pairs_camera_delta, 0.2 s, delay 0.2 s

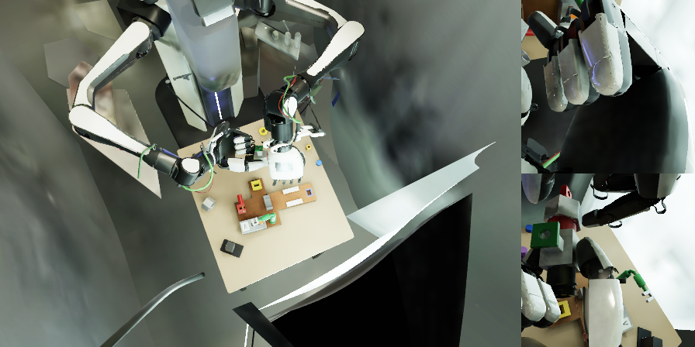R 0 -46 1331, 77 52 37, -8 65 -75, 30, tips 43 101 66, 46 45 72, 22 75 5, 35 74 -9, 46 75 -28. L 58 -47 1314, -48 -3 88, 14 99 11, 52, tips 37 -113 75, 39 -35 77, 22 -73 14, 36 -74 -2, 51 -73 -16. Camera 1452, 0 -28 -96

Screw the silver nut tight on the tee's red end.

R: position x=+4 y=+11 z=+1 rotation rx=-16.1 ry=+2.7 rz=-0.9 grip=-15 thumb thumb_x=+0 thumb_y=+0 thumb_z=+0 index index_x=+0 index_y=+0 index_z=+0 | L: position x=-1 y=+10 z=+4 rotation rx=+15.0 ry=-1.6 rz=-7.4 grip=+6 thumb thumb_x=+0 thumb_y=+0 thumb_z=+0 index index_x=+0 index_y=-1 index_z=+0
